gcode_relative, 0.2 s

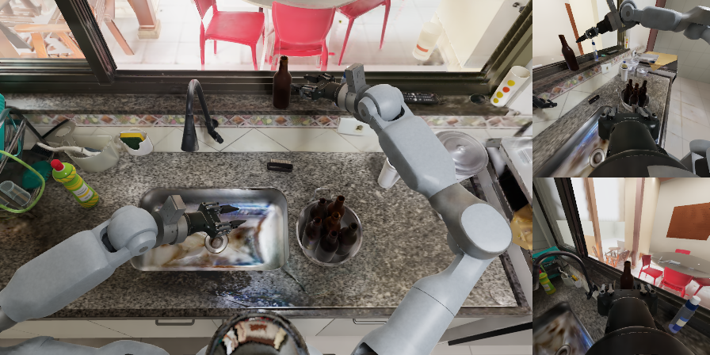R 780 -120 439, 71 59 -39, 64 -77 0, 55. L 391 53 324, 40 -72 -57, -86 -50 2, 40. Camera 0 -4 1151, 52 -2 -85, -1 -100 1

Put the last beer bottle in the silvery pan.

T1 G91 G1 X13.7 Y8.2 Z5.6 A0.4 B-0.3 C-0.4 S55.1
T2 G91 G1 X0.0 Y0.0 Z0.0 A0.0 B0.0 C0.0 S41.2
